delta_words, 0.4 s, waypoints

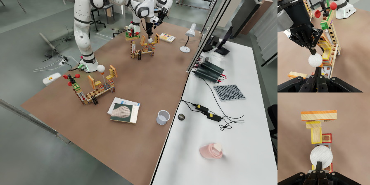R 157 623 1247, 14 99 5, 38 -1 -93, 0. L 217 565 1366, -49 58 -66, -59 34 73, 0. Camera 860, 5 80 60, 100 -6 0

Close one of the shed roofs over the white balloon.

R down 51 near 3 tipright 1 close 1 L right 74 down 43 near 50 tipaway 8 ccw 6 tipleft 20 close 1
